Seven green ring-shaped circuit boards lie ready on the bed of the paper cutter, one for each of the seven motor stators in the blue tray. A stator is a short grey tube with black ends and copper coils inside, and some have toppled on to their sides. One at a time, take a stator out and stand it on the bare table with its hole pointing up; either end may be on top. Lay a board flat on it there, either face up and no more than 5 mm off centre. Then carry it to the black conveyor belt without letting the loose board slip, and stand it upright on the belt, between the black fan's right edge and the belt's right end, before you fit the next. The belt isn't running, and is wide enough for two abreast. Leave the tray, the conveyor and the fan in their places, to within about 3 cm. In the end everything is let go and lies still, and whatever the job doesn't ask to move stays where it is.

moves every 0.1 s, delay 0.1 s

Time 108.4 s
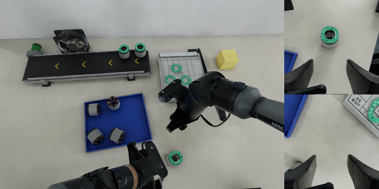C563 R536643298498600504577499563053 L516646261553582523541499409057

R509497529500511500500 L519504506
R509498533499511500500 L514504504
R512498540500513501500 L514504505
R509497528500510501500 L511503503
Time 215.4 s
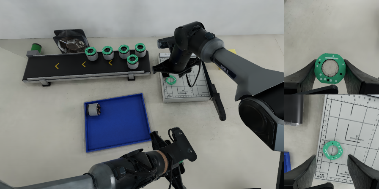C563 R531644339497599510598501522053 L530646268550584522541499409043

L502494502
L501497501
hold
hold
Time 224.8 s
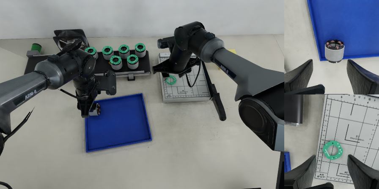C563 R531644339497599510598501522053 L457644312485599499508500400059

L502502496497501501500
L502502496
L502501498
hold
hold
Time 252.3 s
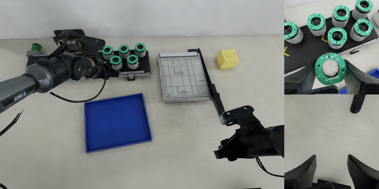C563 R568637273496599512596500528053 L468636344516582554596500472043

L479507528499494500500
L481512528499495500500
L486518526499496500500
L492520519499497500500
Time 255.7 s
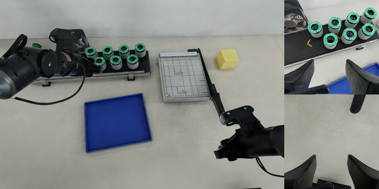C563 R568637273496599512596500528053 L457623336513582556598499479055

L497501494
L498501495
L498501495
L498501496
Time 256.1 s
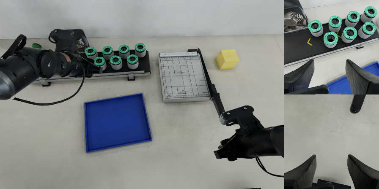C563 R568637273496599512596500528053 L456623335513582555598499479055

L499500498
hold
hold
hold
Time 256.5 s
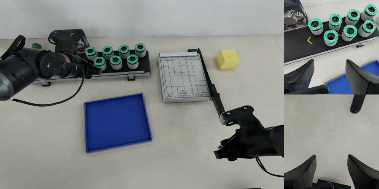C563 R568637273496599512596500528053 L456623334513583554598499479055

hold
hold
hold
hold
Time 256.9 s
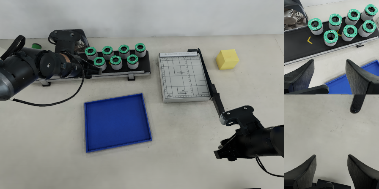C563 R568637273496599512596500528053 L456623334513583554598499479055

hold
hold
hold
hold
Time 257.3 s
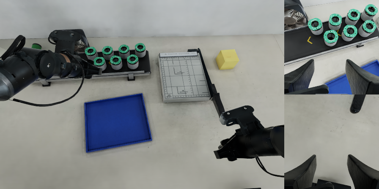C563 R568637273496599512596500528053 L456623334513583554598499479055

hold
hold
hold
hold
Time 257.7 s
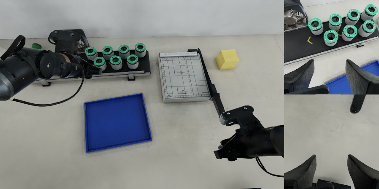C563 R568637273496599512596500528053 L456623334513583554598499479055

done
